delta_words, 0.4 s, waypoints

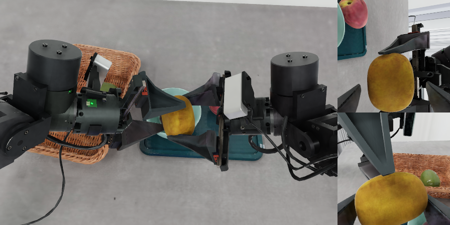R 16 430 261, -95 29 13, 14 2 99, 68. L -3 414 255, 90 40 20, 41 -91 -3, 74. Camera 608, 0 84 54, 100 0 0

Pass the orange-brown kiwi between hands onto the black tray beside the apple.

R right 67 down 13 away 11 tipnear 2 cw 6 tipright 6 close 41 L left 59 up 8 near 22 tipaway 13 cw 3 tipleft 17 open 1
